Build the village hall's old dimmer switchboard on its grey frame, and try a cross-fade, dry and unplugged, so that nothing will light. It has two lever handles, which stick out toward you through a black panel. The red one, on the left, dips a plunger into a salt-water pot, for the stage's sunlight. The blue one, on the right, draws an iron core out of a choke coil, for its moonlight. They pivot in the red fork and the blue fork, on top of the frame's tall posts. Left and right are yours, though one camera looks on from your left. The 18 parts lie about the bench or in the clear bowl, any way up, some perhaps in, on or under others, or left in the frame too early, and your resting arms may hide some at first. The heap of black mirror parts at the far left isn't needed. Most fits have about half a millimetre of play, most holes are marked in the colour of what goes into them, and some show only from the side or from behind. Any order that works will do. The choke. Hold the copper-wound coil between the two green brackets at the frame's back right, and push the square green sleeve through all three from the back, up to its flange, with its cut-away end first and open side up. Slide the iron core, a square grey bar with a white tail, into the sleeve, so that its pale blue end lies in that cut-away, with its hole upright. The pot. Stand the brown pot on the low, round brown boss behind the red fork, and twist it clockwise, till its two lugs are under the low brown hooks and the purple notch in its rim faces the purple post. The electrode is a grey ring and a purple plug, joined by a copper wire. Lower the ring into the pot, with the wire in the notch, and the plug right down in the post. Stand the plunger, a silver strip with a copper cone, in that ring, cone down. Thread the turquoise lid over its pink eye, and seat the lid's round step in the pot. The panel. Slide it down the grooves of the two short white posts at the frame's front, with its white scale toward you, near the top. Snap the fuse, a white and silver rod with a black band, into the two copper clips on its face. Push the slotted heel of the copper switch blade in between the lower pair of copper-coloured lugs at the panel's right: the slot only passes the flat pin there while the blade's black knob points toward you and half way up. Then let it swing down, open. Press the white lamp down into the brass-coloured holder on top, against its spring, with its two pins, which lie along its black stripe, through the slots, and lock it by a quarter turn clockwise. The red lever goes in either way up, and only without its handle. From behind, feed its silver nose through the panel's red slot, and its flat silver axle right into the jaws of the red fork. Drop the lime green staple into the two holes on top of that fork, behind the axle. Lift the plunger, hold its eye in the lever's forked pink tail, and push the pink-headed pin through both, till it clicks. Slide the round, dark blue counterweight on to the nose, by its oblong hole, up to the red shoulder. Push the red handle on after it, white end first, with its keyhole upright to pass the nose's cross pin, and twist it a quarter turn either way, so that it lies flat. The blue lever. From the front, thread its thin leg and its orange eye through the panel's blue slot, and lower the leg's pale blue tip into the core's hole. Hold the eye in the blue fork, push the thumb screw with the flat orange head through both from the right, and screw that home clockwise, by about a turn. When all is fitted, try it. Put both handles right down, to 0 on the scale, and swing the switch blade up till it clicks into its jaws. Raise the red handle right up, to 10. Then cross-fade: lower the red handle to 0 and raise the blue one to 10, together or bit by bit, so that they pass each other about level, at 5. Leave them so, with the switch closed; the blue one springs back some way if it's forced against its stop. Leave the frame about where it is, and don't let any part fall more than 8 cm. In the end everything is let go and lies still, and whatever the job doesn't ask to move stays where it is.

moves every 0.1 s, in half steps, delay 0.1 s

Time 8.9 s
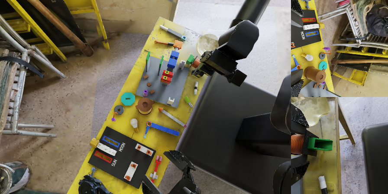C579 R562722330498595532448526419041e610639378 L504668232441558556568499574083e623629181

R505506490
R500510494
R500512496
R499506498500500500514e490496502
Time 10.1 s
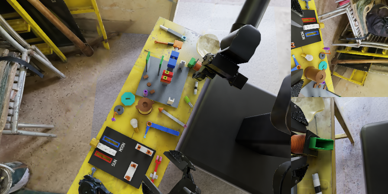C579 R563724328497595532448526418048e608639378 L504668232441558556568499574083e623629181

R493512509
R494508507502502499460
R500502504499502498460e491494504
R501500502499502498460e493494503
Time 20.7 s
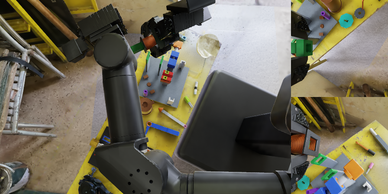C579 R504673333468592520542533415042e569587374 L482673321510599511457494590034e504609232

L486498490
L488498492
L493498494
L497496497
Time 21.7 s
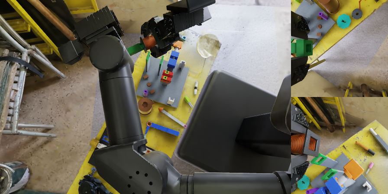C579 R504673332468592520542533415042e569587374 L479672320510599511456494590034e504609232

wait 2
L500500500498500505490
L500500500495500510490
L500500500493500515490
L500502500491500516490
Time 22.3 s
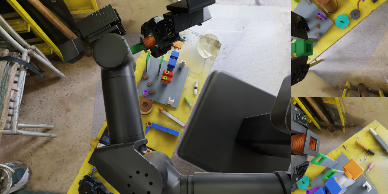C579 R504673332468593520542533415042e569587374 L479672320506599510456494590034e504608232

L502504499490500519490
L503504501491500521490
L503504501491500521490e496472517
L503504501489500521490e495464521
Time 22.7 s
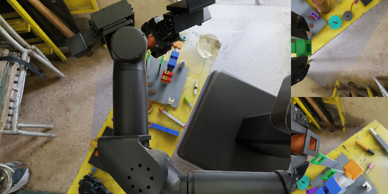C579 R504674333468593520542533415042e569588374 L479672319491600503456494589034e504606235

L500502500489500521490
L500502500489500521490
L503504501493500511490
L503504503e499484509
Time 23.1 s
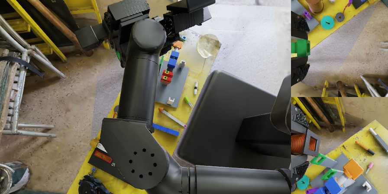C579 R504674333468593520542533415042e569588374 L478672319479598496456494590034e503602238

L503504501e499486503
hold
hold
hold
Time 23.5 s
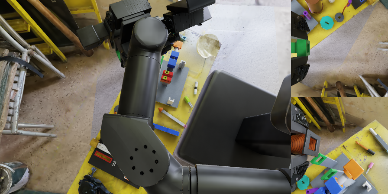C579 R504673333468593520542533415042e569588375 L478672319479598496456494590034e503600238

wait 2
R516500509 L492502496
R532500516 L484502491
R535502513489504498490 L477514500498506501490
R527506505478508498490 L474524512498512501490e500492513
R515508499473512497490 L480538533498520501490e507498530
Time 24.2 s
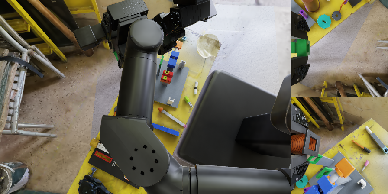C579 R508673335468594516540528413042e573588379 L476674320479598496459495591034e503601239

R506510493473512495490 L480544544498526501490
R500508494477510496490 L484544542498524501490
R499510498473512497490 L490542536497528499490
R500510496467514497490 L492538537496536501490
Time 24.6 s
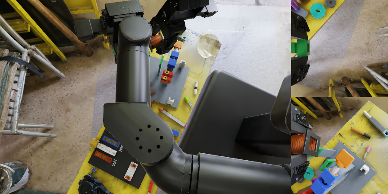C579 R510674333472596500534510407042e579591384 L473683328478598499477496597034e505602246

R501512497464516496490 L496532529496538501490
R500510494464516494490 L502526523496540501490e512514521
R500512496466518494490 L504520518496538501490e510512515
R499512498466518496490 L509518518497538499490
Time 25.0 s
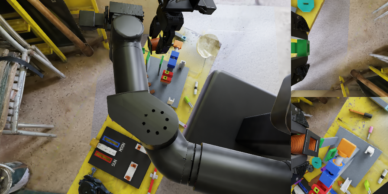C579 R510675330473594478524485404042e586595389 L473690334478597503505498600034e508603252

R502512495464516494490 L509514518498540501490
R503514497464516494490 L504512516498538501490
R501514497466516496490e533538509 L499504509498522501490
R501514497466516494490e533538507 L494496502499506503490
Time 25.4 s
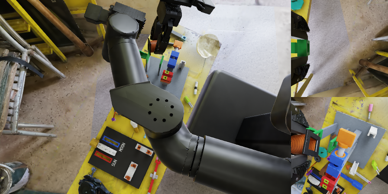C579 R510676329473586458513460409042e593600392 L476694337480598507531499595034e510604256

R502512495464516494490 L494494500e500508496
R501514497464518494490 L496496500e500510496
R503514497464518494490
R504514494464516494490 L495496498
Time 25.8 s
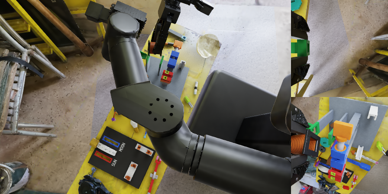C579 R509677327469574440502437422042e598606393 L476694337479597507533500595034e510604256

R504512494464516494490 L496496500
R504512494463516492490
R502514495463516492490
R502514495463518492490
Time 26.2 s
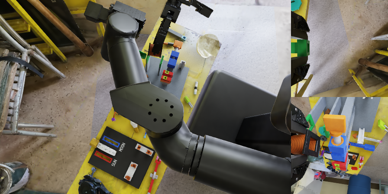C579 R509678325464557426493419441042e602612393 L475693337479597507532500595034e510604256

R504514494463518492490
R504514494464516494490
R502514495464516494490
R502514493463516492490
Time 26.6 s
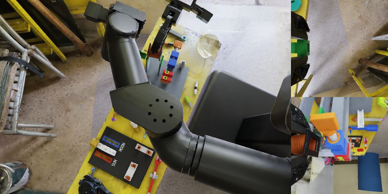C579 R509679323456535417484406469042e605618391 L475693337479597507532500595034e510604256

R503512497479510495490
R504512500495504498490
R502504499
R506502498
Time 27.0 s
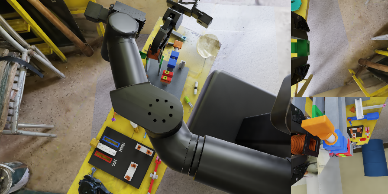C579 R509680323453528417481404478042e606621390 L475693337479597507532500595034e510604256

R506502498
R504502499
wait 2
R501502497 L499498498503500503490
R501502497 L499498496504500505490
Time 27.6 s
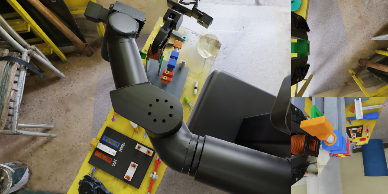C579 R509680323453528417481404478042e606621390 L475693337478597508532500595034e510604256

R501506497 L505498496
R501510497 L512498498
R499514498 L514500497
R499516503 L512500498
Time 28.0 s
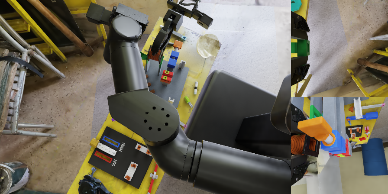C579 R509681322453528416481404479042e606622389 L476693336477597509532499595034e508605253

R497512503 L506500500
R497510503
R498512501
R500514500503500503490
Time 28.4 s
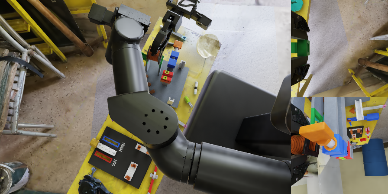C579 R509683323452528417481404479042e605622389 L477693336477597509532499595034e508605252

R503514501504500505490 Le500510496
R503516501505500507490 Le500512496
R501510502502500506490
R501506502
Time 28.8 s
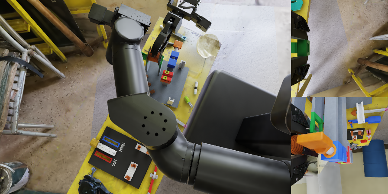C579 R509685322452527417484404478042e605623388 L477693336477597509532499595034e508606251

R501504502
R501504502
R501504502
hold
